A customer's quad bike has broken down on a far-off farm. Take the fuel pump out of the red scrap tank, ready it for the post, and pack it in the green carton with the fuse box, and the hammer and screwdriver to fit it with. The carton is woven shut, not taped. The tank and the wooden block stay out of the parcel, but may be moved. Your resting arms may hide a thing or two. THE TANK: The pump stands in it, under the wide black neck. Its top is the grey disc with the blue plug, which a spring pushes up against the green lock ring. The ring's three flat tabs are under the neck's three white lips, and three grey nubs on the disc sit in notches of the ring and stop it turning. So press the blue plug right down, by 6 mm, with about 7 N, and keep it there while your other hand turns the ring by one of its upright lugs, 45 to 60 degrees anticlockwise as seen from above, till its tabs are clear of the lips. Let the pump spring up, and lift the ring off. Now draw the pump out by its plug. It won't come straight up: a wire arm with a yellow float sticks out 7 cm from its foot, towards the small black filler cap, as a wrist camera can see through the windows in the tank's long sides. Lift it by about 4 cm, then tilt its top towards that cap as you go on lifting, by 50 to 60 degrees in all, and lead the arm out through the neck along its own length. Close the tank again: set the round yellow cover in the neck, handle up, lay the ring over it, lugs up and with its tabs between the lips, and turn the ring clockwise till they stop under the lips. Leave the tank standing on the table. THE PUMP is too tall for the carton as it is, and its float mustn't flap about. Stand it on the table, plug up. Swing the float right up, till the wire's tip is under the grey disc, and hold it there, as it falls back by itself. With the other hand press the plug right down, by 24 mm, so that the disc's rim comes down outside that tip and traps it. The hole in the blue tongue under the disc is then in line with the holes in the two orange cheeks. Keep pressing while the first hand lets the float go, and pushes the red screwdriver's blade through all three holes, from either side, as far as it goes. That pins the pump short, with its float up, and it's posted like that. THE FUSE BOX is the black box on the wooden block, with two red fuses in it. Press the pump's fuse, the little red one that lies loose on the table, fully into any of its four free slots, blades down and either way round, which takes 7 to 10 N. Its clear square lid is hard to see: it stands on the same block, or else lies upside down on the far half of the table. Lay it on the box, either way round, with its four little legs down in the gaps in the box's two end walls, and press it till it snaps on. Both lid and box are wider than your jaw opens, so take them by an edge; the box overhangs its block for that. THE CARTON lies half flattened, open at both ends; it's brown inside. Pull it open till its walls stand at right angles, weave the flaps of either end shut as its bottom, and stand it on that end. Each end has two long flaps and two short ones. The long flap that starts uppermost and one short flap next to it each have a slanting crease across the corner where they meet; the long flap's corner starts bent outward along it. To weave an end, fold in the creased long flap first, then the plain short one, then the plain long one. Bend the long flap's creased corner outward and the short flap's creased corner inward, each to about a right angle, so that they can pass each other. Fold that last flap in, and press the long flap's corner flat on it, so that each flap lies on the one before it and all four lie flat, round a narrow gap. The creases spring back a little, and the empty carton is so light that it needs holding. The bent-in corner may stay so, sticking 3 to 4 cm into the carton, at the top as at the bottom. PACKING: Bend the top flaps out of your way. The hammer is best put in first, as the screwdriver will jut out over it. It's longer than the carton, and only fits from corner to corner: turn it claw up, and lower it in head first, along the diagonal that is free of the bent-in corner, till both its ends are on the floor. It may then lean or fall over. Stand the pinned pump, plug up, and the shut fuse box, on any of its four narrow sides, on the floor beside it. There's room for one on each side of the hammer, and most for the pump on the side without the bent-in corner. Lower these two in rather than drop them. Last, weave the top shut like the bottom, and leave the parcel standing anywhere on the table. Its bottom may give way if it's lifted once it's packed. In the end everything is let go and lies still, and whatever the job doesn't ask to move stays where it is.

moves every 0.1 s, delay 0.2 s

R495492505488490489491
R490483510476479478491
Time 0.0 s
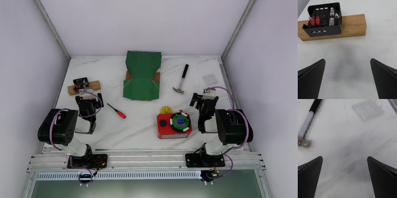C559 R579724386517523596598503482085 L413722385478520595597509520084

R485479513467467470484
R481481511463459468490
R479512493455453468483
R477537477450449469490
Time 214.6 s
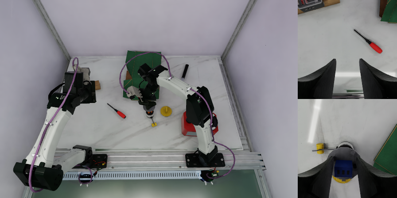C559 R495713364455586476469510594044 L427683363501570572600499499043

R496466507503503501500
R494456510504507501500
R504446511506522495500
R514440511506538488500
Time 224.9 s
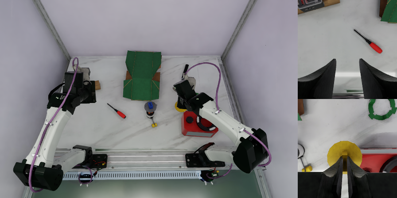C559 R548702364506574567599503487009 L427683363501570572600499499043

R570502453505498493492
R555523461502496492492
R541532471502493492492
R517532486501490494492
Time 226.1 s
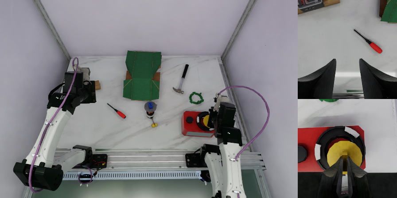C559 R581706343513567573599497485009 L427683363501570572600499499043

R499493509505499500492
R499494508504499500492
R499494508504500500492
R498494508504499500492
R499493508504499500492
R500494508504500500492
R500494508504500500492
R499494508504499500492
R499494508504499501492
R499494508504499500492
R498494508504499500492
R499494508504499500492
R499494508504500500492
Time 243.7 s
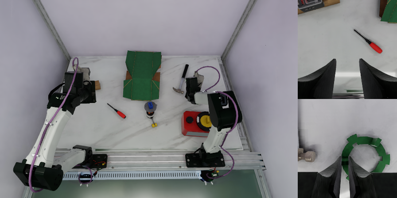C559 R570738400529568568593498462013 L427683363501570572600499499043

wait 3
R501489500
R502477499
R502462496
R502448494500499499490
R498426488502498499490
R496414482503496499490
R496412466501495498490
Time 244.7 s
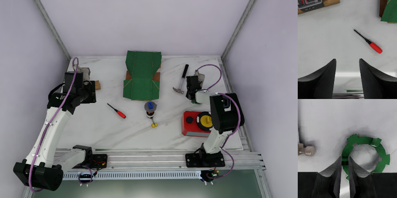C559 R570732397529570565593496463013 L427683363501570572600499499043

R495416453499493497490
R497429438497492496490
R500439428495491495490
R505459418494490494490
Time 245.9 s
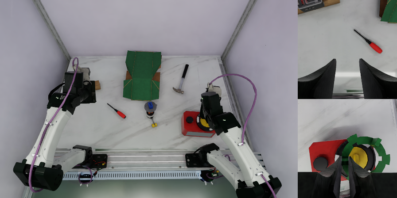C559 R572699350520566572598493480013 L427683363501570572600499499043

R500511499500497498490
R499502502502497498490
R499501503502497499490
R499502502501498499490
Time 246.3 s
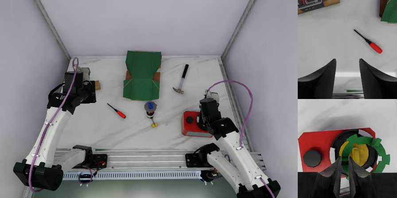C559 R573706346520569570598491481013 L427683363501570572600499499043

R500502502
R500503502
R500502502
R499503502
R499503501501497499490
R499502501501497499490
R499503501
R499503501
R499503501
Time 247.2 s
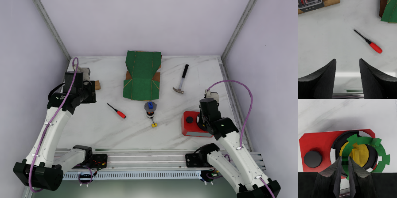C559 R573706347520568570598491482013 L427683363501570572600499499043

R499503501
R499503501
R499503501
R499503501
R499503501
R499503501
R500503501
R499503501
R499503501
R499503501
R499503501
R499506501
R498510500
R498513500
R498514500
R498512501
R498510501502498500490
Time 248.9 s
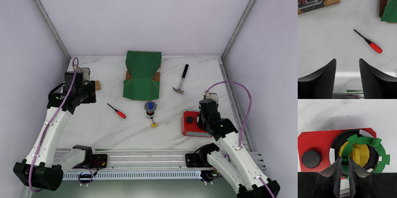C559 R573708346520569570598490482013 L427683363501570572600499499043

R498509501502498500490
R499508501503498500490
R499509501502498500490
R499509501
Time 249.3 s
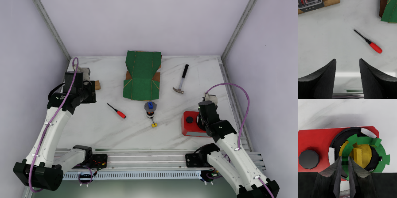C559 R573711346520569570598490482013 L427683363501570572600499499043

R498509502
R498509502
R498507502
R498506501
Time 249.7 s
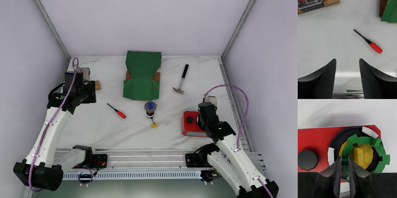C559 R573713345519568570598490482013 L427683363501570572600499499043

R498506500
R498507499
R498507499
R498507499
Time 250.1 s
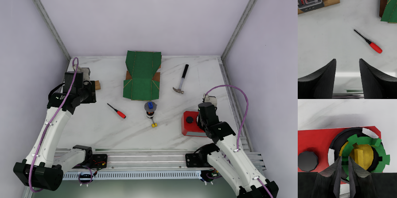C559 R573713346520568571598491482013 L427683363501570572600499499043

R498507499
R498507499
R498507499
R498507499
R498506499
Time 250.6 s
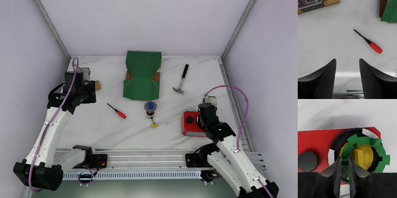C559 R573713346519566573598491482013 L427683363501570572600499499043

R498506499
R498506499
R498506499
R496506499
R494506500
R492507500
R491507500
R492506500
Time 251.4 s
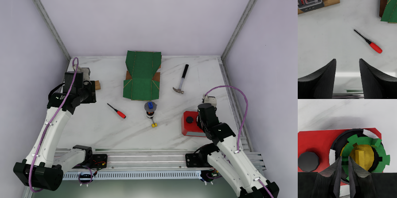C559 R572713346519566573598490484013 L427683363501570572600499499043

R493505500
R491505500499500502490
R489505501499500503490
R489504500499499504490
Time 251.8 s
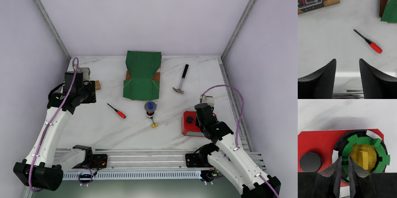C559 R571714347520565573598487484013 L427683363501570572600499499043

R489504500499499505490
R490506498498499508490
R491507497497498510490
R491509496496498512490
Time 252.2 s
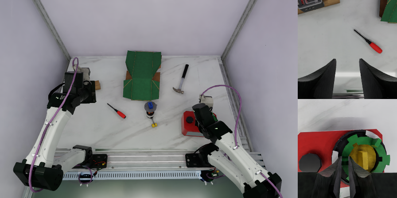C559 R571714347523564573597485483013 L427683363501570572600499499043

R490511494495497513490
R490514492493496512490
R491515489492495511490
R491515488492494509490
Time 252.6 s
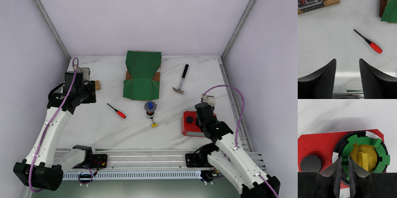C559 R571714348521565573598491480013 L427683363501570572600499499043

R490516488491494507490
R490515489491494505490
R490515489491494504490
R490515489491494504490
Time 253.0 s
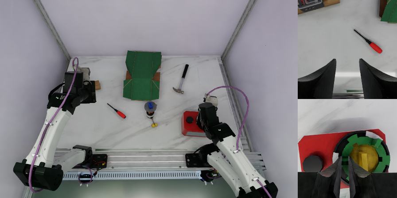C559 R571713348517565574598497480013 L427683363501570572600499499043

R491515489491494504490
R491515489491494504490
R491515489491494504490
R491515489491495504490
R491515489492495504490
R493507491493496503490
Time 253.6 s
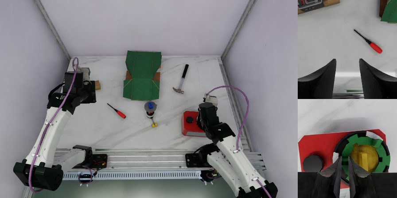C559 R571713348516565574598497481013 L427683363501570572600499499043

R495499493495497502490
R498489495496498501490
R501480498498499499490
R501477498497497497490
R500476498497494494490
R500481499498494495490
R501486499499496496490
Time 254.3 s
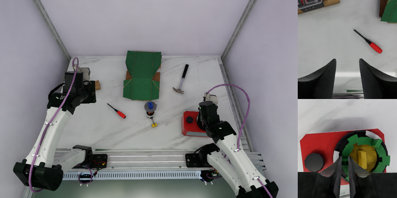C559 R571711347516567572598496482013 L427683363501570572600499499043

R501489500500497497490
R501488500
R500488501
R500487502
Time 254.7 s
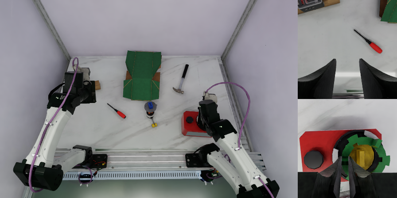C559 R571710347516569571599492485013 L427683363501570572600499499043

R500487502
R500487502
R500487502
R500487502
R500487503
R501487503
R501487503
R501486503
R500487503
R500487503
R500487503
R500487503
R500487503
R500487503
R500486503
R501488502
